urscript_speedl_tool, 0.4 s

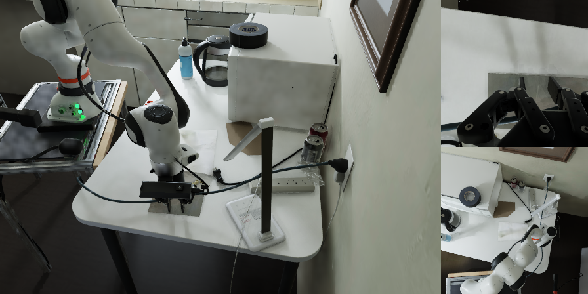R -137 772 625, 3 100 -5, -100 3 8, 39. Camera 795, 0 64 76, 100 0 0

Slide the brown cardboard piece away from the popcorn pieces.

speedl(in_tool([-0.086, 0.011, -0.054, -0.02, -0.07, 0.03]), a=5)
rq_move(140)
